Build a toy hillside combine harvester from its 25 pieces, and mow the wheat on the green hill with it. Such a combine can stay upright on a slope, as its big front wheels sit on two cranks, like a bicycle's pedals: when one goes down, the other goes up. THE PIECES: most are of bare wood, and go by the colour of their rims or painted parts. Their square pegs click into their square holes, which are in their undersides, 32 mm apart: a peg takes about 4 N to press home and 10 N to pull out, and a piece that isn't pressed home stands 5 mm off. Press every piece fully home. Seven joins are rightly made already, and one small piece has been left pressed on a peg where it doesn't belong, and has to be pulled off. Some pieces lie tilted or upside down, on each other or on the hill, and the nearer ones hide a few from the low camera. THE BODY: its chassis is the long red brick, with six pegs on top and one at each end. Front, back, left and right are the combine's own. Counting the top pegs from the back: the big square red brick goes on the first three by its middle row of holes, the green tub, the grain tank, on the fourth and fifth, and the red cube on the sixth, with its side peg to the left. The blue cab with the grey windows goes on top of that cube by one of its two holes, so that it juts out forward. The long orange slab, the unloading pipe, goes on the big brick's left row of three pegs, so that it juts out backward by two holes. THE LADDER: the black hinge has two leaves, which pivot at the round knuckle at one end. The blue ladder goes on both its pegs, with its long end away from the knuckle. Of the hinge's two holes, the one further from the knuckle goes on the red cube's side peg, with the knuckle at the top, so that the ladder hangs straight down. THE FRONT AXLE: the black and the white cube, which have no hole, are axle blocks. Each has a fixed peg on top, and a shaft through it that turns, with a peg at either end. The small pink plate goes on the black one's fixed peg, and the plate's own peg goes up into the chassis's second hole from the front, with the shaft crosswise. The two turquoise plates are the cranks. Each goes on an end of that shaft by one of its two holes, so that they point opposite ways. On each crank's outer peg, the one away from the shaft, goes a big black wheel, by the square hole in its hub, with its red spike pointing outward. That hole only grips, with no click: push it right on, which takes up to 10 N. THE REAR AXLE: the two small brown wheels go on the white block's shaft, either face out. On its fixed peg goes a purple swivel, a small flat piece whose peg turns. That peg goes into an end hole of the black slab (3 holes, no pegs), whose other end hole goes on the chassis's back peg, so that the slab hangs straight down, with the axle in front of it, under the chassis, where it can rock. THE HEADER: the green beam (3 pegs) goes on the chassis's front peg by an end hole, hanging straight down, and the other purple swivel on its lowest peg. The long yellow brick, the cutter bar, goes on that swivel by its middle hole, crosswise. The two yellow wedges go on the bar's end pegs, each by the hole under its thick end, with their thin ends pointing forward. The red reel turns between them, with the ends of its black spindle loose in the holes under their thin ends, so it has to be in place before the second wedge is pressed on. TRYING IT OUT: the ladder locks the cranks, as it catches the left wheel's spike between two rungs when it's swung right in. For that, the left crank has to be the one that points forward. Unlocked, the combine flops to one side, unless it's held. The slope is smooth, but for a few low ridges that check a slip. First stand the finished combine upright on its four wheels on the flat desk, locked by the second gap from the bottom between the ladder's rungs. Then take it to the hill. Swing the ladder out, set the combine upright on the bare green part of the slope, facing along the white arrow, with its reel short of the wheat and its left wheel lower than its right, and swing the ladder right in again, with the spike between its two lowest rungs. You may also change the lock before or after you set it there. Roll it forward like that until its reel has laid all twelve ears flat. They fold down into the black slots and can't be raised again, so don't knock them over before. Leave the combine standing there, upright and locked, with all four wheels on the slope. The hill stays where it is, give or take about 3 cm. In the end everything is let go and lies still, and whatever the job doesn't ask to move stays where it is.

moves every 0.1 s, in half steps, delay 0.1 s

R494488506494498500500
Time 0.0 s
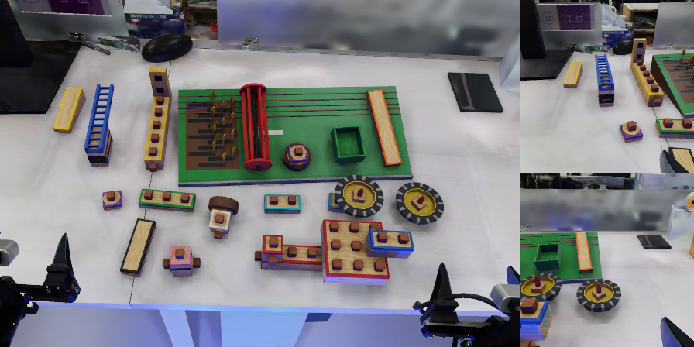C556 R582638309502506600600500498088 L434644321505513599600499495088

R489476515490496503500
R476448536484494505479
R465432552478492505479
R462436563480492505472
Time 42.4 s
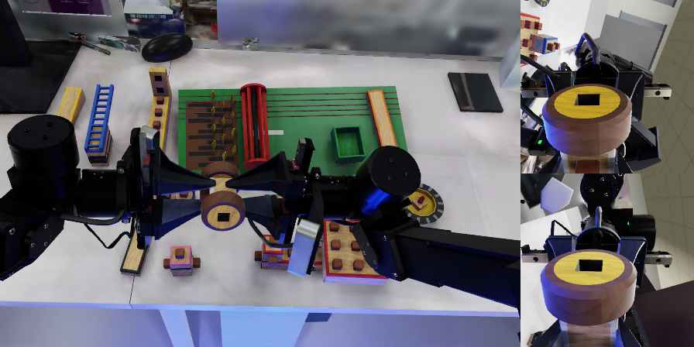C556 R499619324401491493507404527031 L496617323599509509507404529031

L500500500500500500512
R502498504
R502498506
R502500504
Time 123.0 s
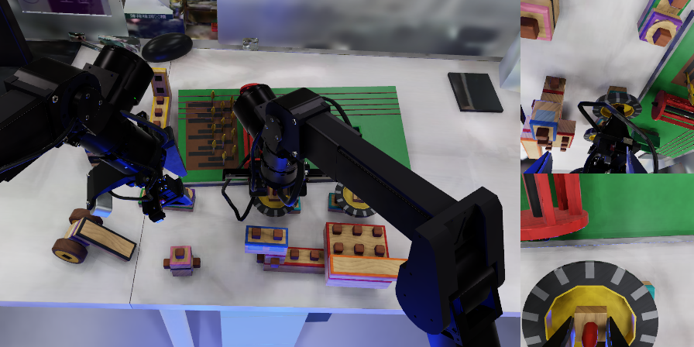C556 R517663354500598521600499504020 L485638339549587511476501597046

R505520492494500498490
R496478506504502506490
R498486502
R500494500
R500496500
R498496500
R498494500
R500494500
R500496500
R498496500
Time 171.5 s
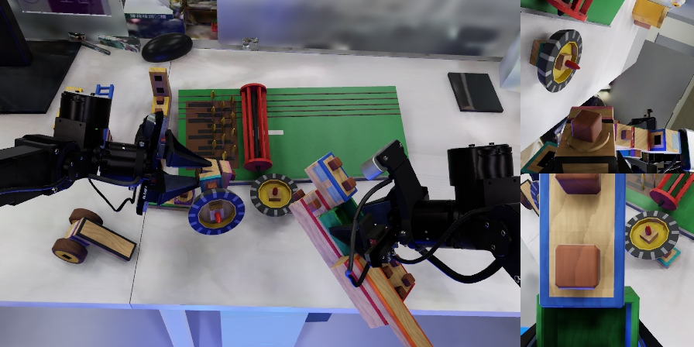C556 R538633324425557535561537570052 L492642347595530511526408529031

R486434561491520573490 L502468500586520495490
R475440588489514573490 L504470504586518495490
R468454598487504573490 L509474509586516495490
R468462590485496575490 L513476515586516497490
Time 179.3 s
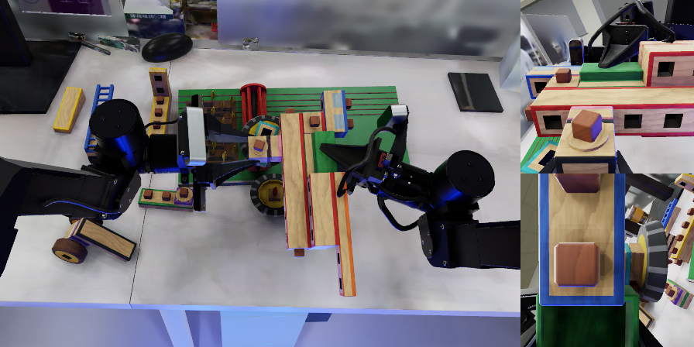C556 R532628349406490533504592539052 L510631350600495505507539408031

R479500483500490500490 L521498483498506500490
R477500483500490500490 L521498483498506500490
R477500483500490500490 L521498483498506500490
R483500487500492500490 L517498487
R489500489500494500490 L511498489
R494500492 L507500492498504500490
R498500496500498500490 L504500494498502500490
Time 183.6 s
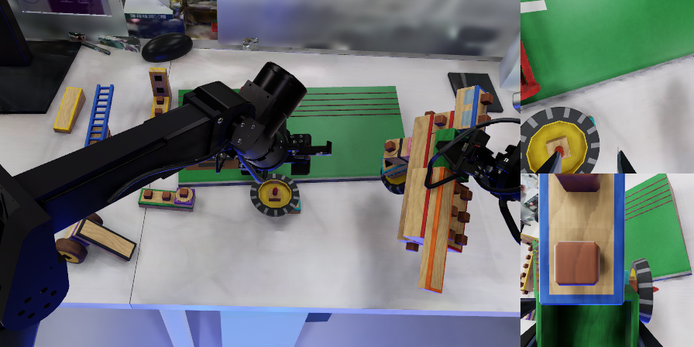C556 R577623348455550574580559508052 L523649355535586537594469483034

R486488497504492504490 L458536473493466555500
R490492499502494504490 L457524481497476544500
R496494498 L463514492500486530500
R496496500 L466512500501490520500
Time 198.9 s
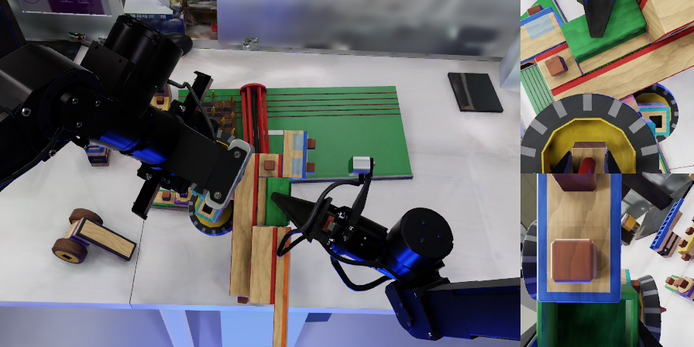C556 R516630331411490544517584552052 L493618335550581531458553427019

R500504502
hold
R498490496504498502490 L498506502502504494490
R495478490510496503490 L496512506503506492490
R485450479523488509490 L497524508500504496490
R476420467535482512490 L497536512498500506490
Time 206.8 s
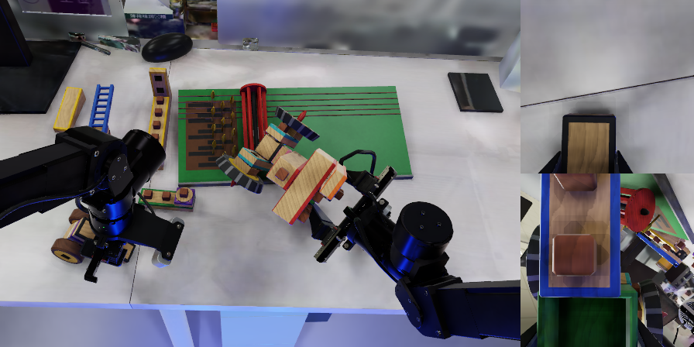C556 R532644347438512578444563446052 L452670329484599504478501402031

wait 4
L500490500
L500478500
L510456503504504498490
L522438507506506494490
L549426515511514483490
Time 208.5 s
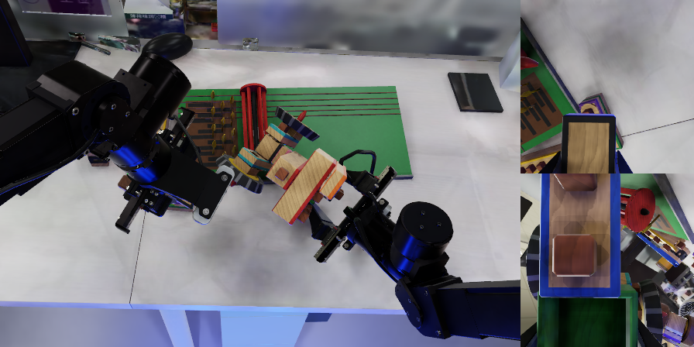C556 R532644347438512578444563446052 L482636337525594524454534418031

L573396479520532469490
L568394474520532469490
L564396472520530469490
L553418477518526475490
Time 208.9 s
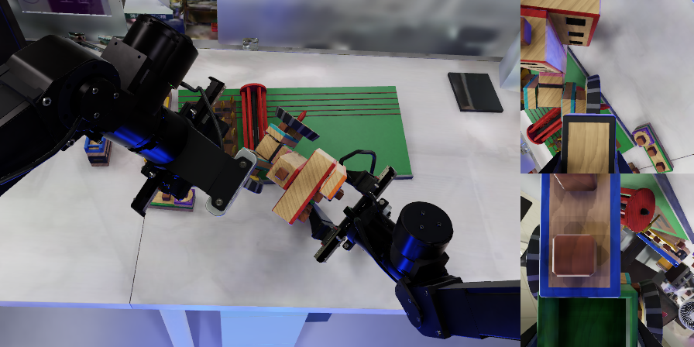C556 R532644347438512578444563446052 L495618334547584527448552432031

L545438485515522479490
L530466498509512485490
L520484505505506490490
L510492507504502494490
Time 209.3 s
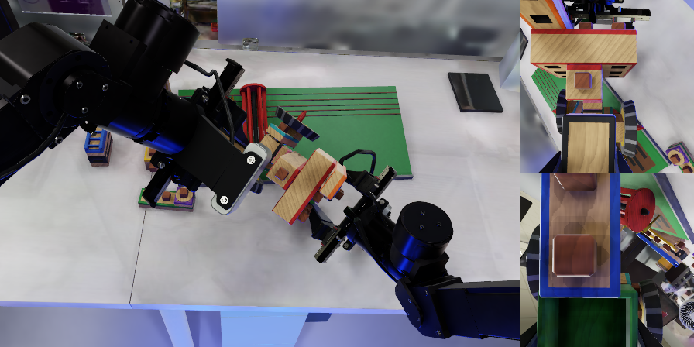C556 R532644347438512578444563446052 L502609332558577527446561442031

L508494503504502496490
L508492499
L506492500
L504492502
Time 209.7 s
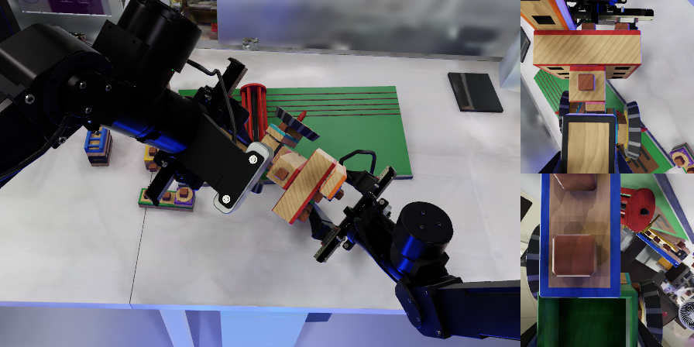C556 R532644347438512578444563446052 L502610332559576527446562443031

L506492502
L504494500
L502496500
hold
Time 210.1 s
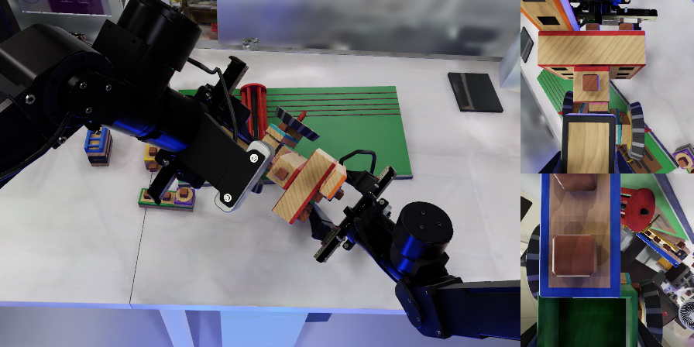C556 R532644347438512578444563446052 L503609333560575528447563443031

hold
hold
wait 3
L508502496
L516506493
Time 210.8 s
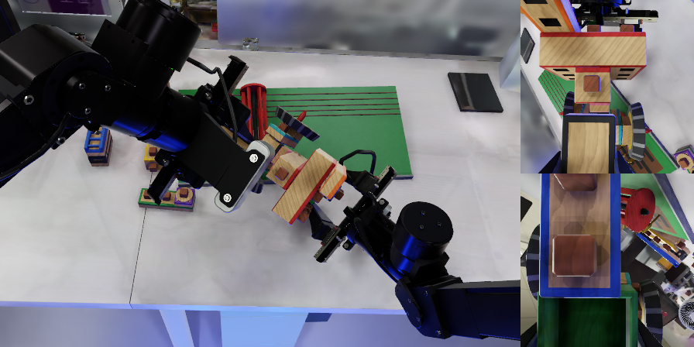C556 R532644347438512578444563446052 L503609333560575528447563444031

L527512488498498500490
L529514490498494500490
L526514494498494500490
L520516501498494502490
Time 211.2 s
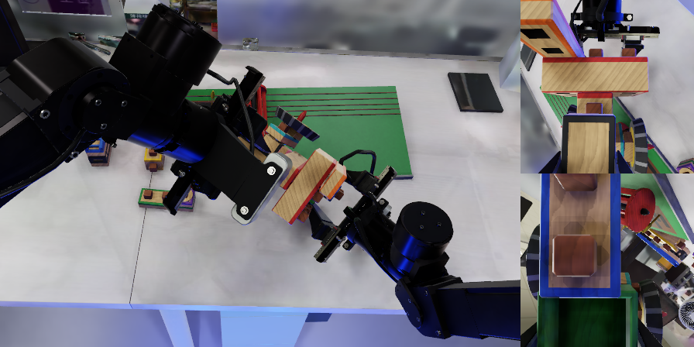C556 R532644347438512578444563446052 L508610329561574527447564444031

L514518505500494502490
L514518503
L508514507
L505510510
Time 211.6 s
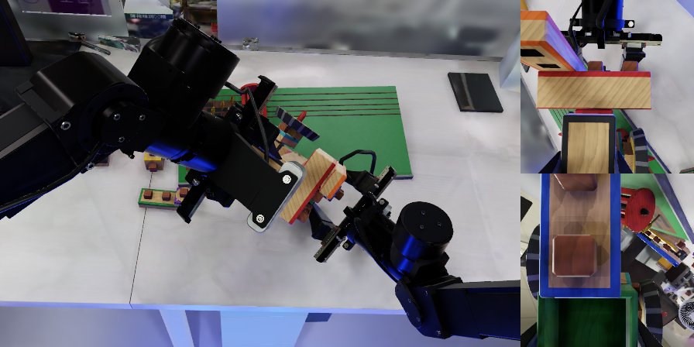C556 R532644347438512578444563446052 L511612329561574527448564443031

L501510510
L498508506
L498508506
L498510506
L501512510
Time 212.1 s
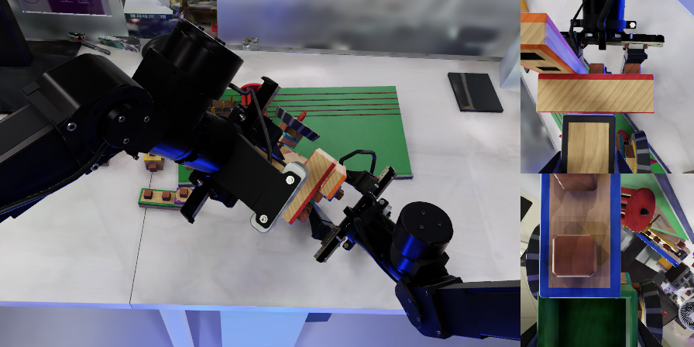C556 R532644347438512578444563446052 L512613329561574528448564443031

L501514512
L501512510
L501510508
L500506506
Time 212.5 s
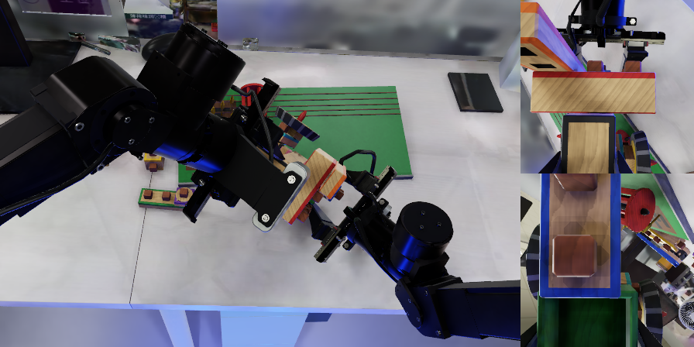C556 R532644347438512578444563446052 L512614330561575528448564443031

L500506506
L498506504
L498506504
L498506504
L498506504
L498506504
L500504502
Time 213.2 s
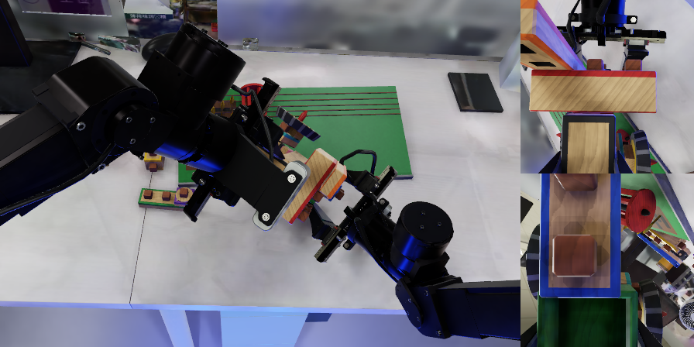C556 R532644347439512578444563446052 L512614331560575528448564443031

hold
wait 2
R498494500502498502490 L500508506
R496488500504498502490 L503516514
R488472495510492505490 L501524516498498504490
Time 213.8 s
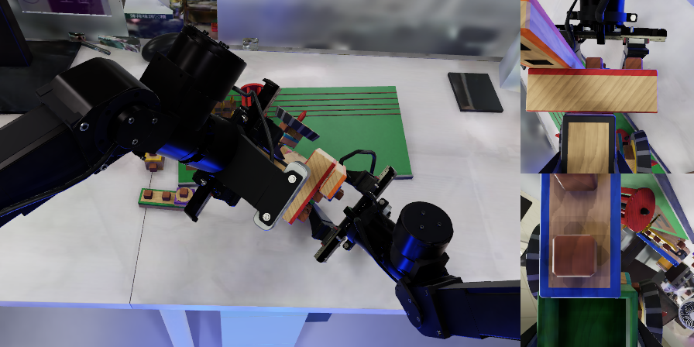C556 R532644347439512578444563446052 L512615332560575528448564443031

R477460491514488507490 L497530516497496508490
R471454488516484507490 L495530512497494510490
R471454486516484507490 L493526508499494508490
R471456486516484507490 L493524508499496508490
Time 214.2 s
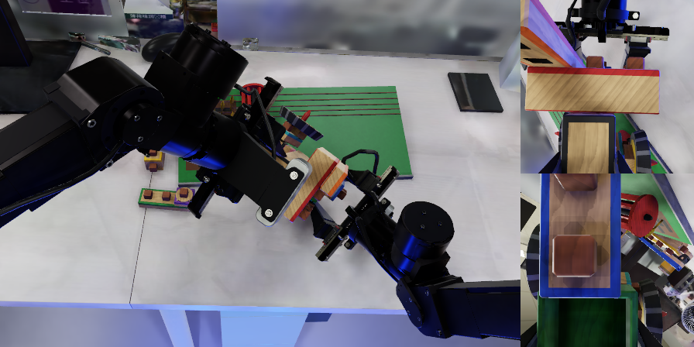C556 R533644347440513579443563447052 L513616333561574528448564443031

R471454486516484507490 L492524506497496508490
R471454486517484509490 L494524506497496508490
R475464488512486507490 L494516502498496506490
R479470489510488505490 L494512500498498504490
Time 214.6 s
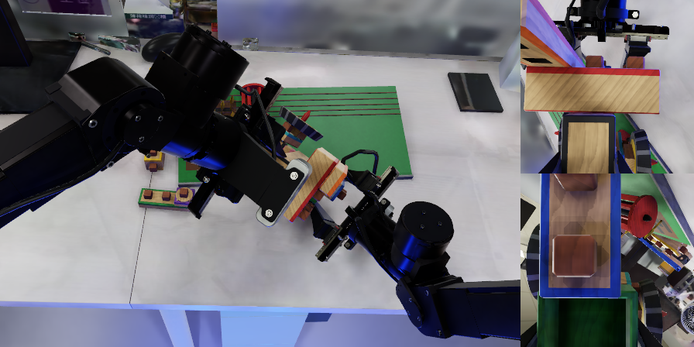C556 R533644347440513579443563447052 L513616333560575528448564443031

R483478491508490503490 L494510500
R486482493506490504490 L496506498
R490488495504492504490 L496504498498498502490
R494494496502494502490 L496502498
R498502498500498500490 L498500496
R498502498 L498500496500500500490
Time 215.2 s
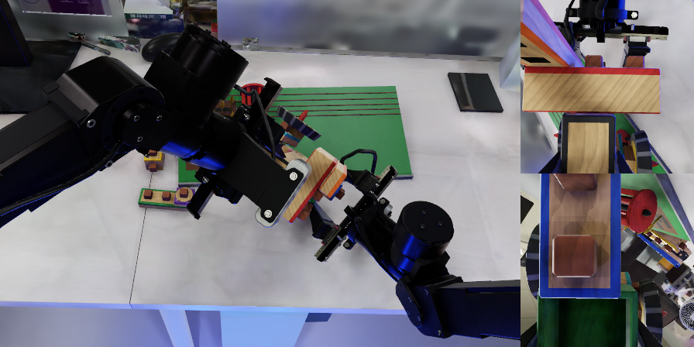C556 R532643347439512578444563446052 L513616333560575528448563442031

hold
hold
hold
hold
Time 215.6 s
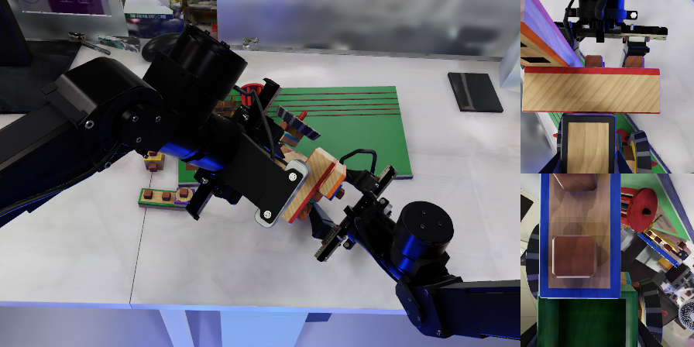C556 R532643347438512578444563446052 L512616332560575528448563442031

L500500500500500500514
L500500500500500500514
L494492496500500500512
R508508505496506498490 L486486493
R510510507496508498490 L469470488498498500500
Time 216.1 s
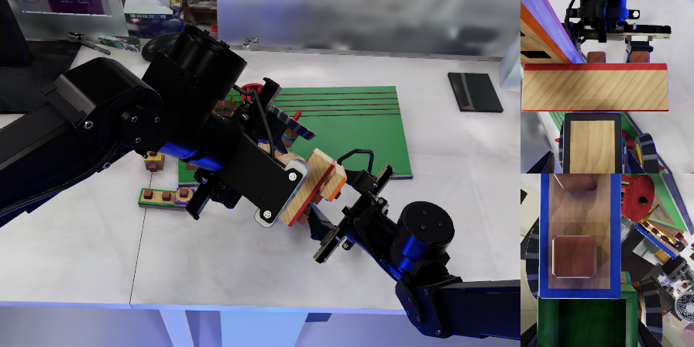C556 R531642346435510576445563445052 L512616332560575528448563443043

R508510505496506498490 L455456489496494500500
R506506504498504496490 L436460506490484499510
R504506502 L425474521484474497510
R506502504505498482490 L413496544476458496505
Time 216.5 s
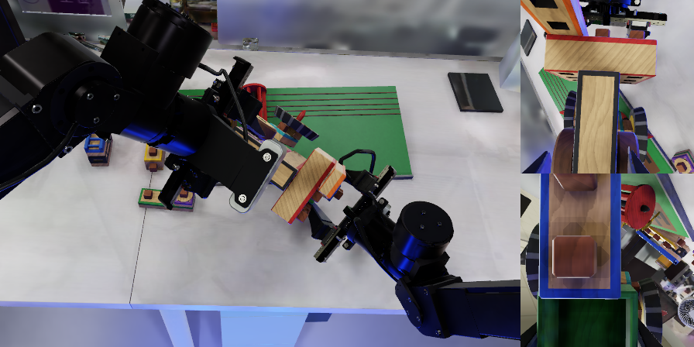C556 R532643347438512577444562445052 L503609334558575532453563438050

R508494503510494469490 L409506554473448492500
R512490501517490451490 L416520565471442490500
R514490495520484439490 L426532569471438488500
R517492487520478431490 L434548572471434486500
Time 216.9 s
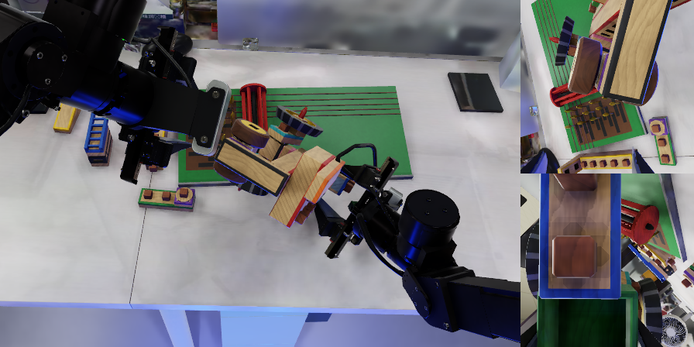C556 R534642348439520577461576449052 L486610345549578539480554418053

R519494479518474429490 L437552576473430486500
R518494469518470429490 L435556574475428484500
R520492461516466431490 L432558570477428481500
R519490449516460435490 L426558567479428481500
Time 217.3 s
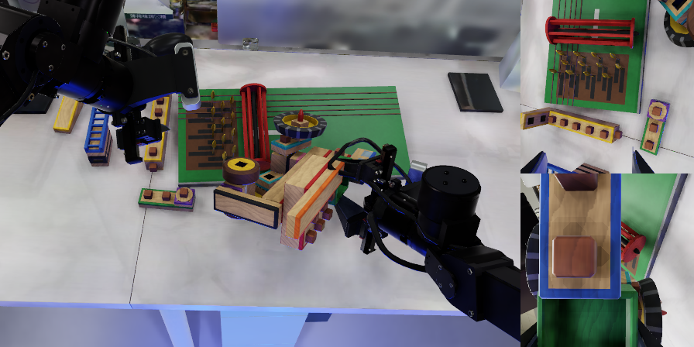C556 R539639345442537573504590457052 L473621358537581545522539411053

R520488441514456437490 L424556565481428481500
R520486429512452439490 L417556557483426481500
R519486421510448441490 L415558553483426479500
R518486409511444445490 L411560548485426479500
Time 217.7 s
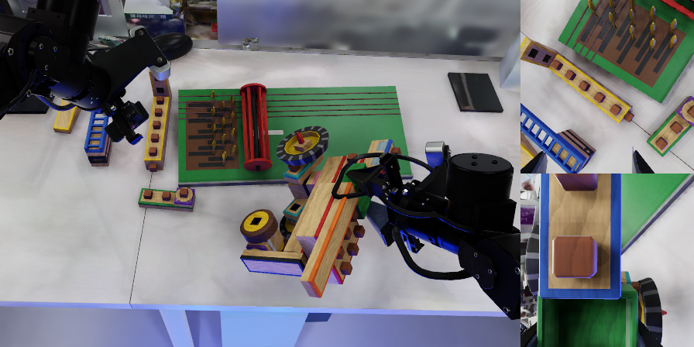C556 R545634337445552565548583474052 L459632369524584549564525427053

R518486401509442447490 L411560544487426479500
R509488413507438451490 L422566537491426479500
R501490428505436454490 L432574534493426478500
R491496456505434458490 L454582529493428480500
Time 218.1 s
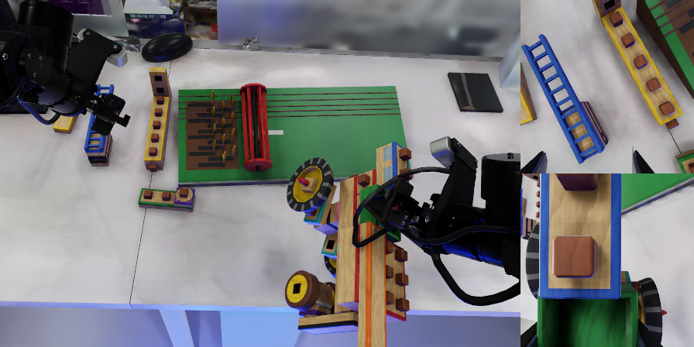C556 R550628325448565555579562502052 L444644376510586551592511462053

R486504475503432460490 L468586526495430480500
R483508489502430462490 L481566519497446486500
R483508489502430462490 L489546513499462490500
R485510487502428466490 L497520508502480494500
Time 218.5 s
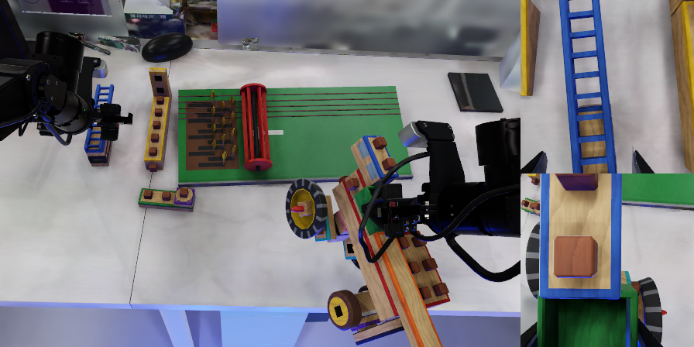C556 R548626326449576541585537538052 L438659380499587549600502499053

R487514485500428468490 L498508504502490498500
R487516483498426470490
R487516481498424472490
R489516477498422474490
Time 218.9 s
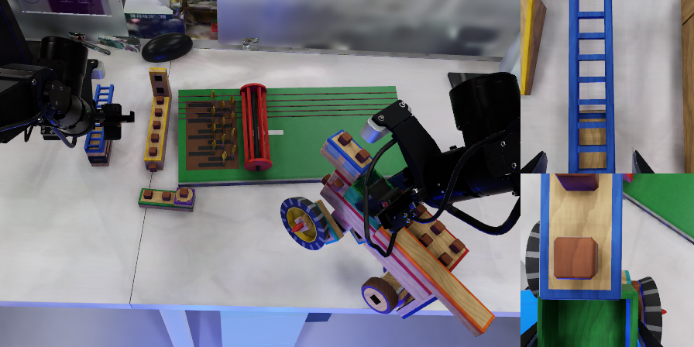C556 R546625330452583527567515572052 L438660381498587550600500505053

R490516475496422476490
R492520470493424480490
R494522468493426482490
R498530464489440489490
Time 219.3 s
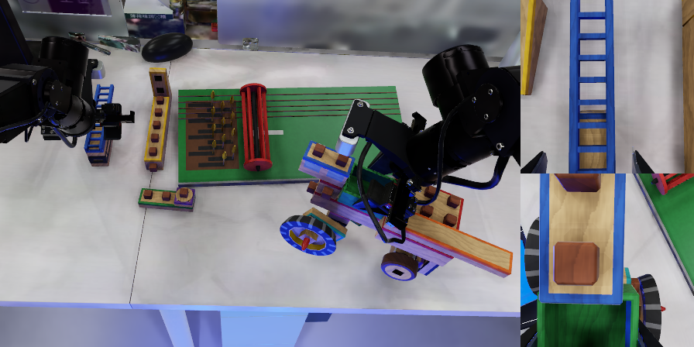C556 R544627333456589513530501595052 L438660381497587550600500505053

R500534464487454491490
R502534462484474495490
R502528462484486497490
R502520462484492499490
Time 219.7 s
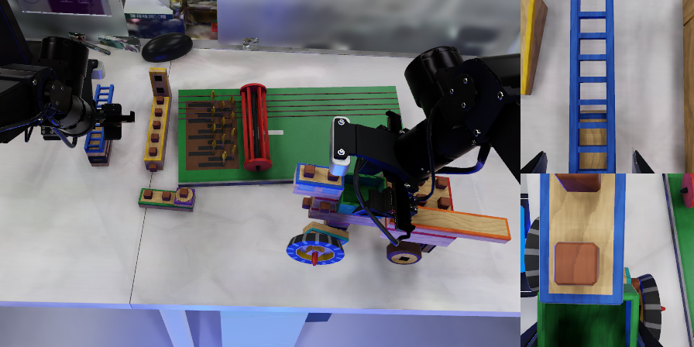C556 R543631333458591505508498600052 L438660381497587550600500506053

R502512462484494499490
R502508462484496499490
R504506462482496499490
R504506462482496499490
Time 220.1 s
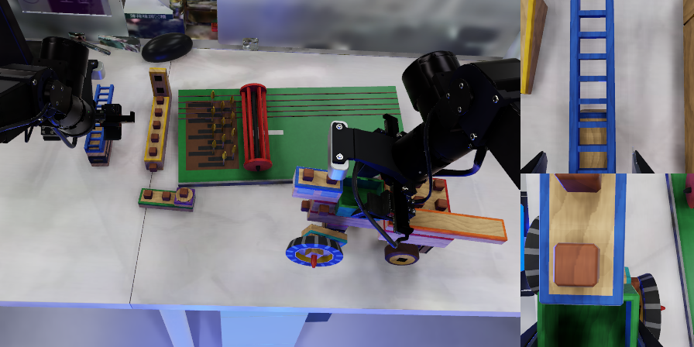C556 R543632333458591505507498600052 L438661381497587549600500506053

R503506460482496499490
R502504466484496501490
R500502476488498501490
R499502484492500501490
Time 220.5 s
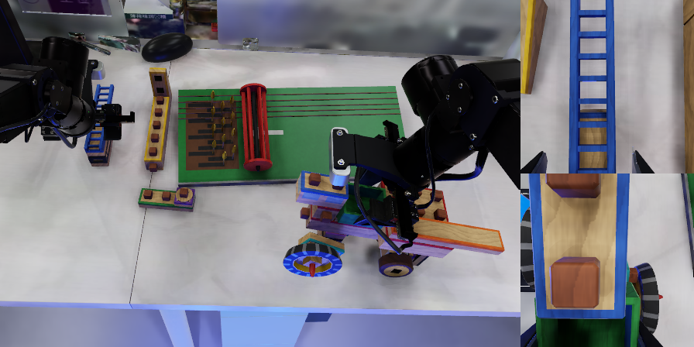C556 R543633330459591500505503600052 L438661381497587549600500506053

R498500492
R498500496
R498500496
hold
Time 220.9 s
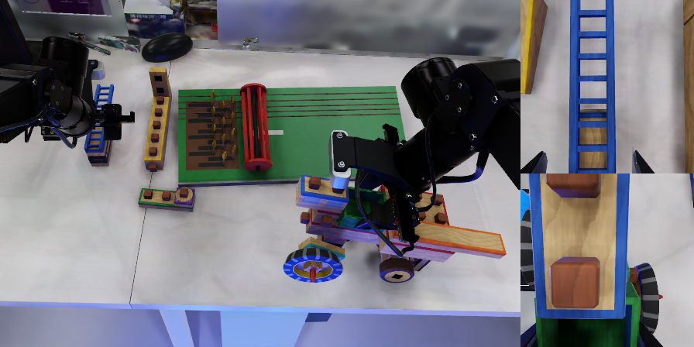C556 R543633329459591498505505600052 L438661381497587549600500506053

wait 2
L500510504
L500520506500500498500
L501530510502500496500
L503530512
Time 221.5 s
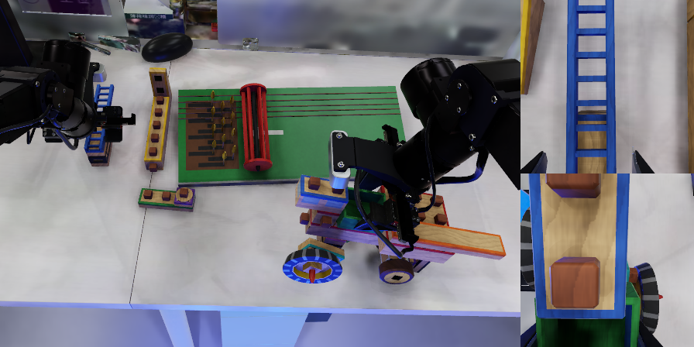C556 R543633329459591497505505600052 L438663381497587549600500506053

L503528512504500496500
L501516510
L501512508
L501512508
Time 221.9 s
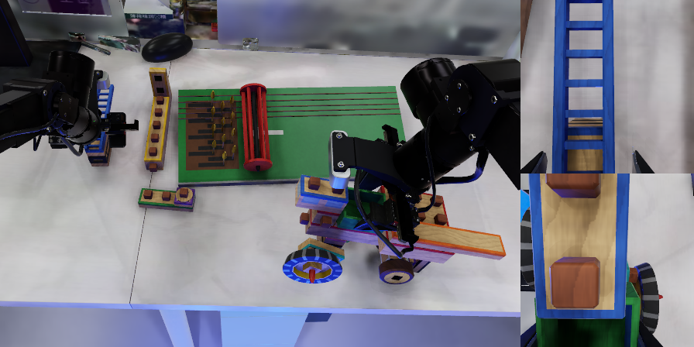C556 R543633329459591497505505600052 L438668383498587550600499506053

L500516506
L500516506
L500510504
L498510506
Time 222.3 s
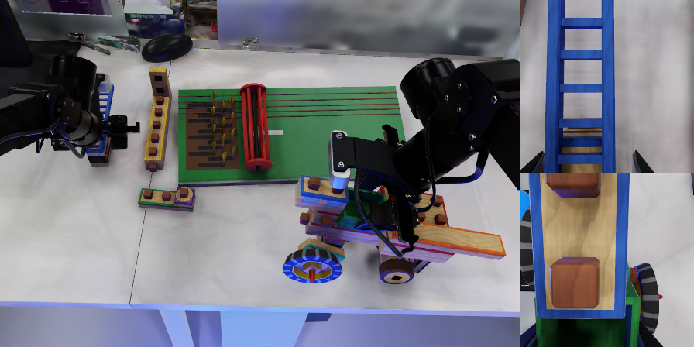C556 R543633329459591497505505600052 L438670383498587550600499506053

L498512506
L500510504
L500504502
hold
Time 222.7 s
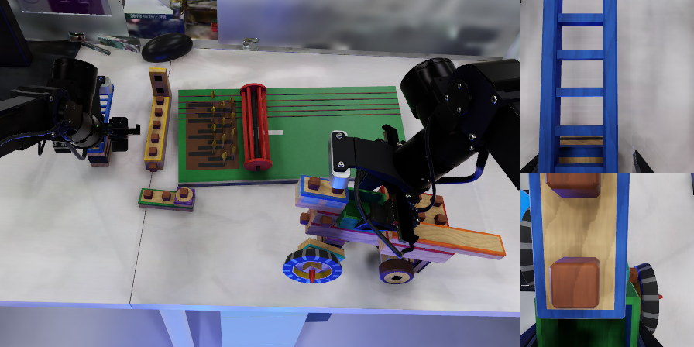C556 R543633329459591497505505600052 L438672384498587550600499506053

L500500502500502498460
L500500502500502498460
L500500502500500498461
L500498502500500498470
